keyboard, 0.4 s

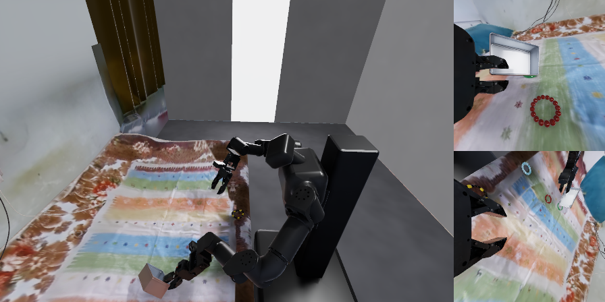R -74 986 1049, -47 81 -36, -60 1 80, 30. L -290 1095 519, -74 65 -17, 66 75 -1, 2. Camera 1173, 0 54 84, 100 0 0

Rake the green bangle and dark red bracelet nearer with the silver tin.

R> x1 L> d49 f1 s11 x2
